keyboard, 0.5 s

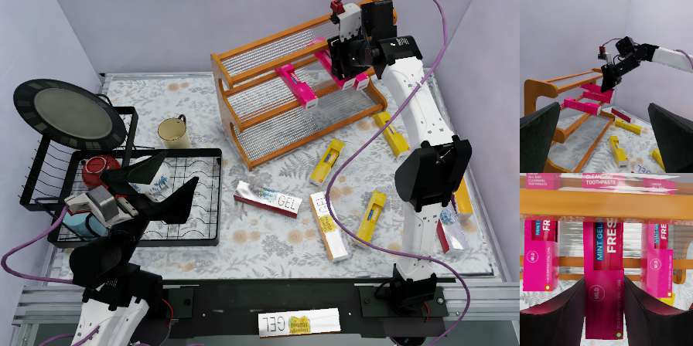R 189 691 715, -35 64 69, 87 -4 48, 34. L -166 579 351, 50 -58 64, 72 -13 -68, 91. Camera 941, -2 86 50, 100 2 0

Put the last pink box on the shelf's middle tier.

R> a11 f22 w22 i6 j4 x9
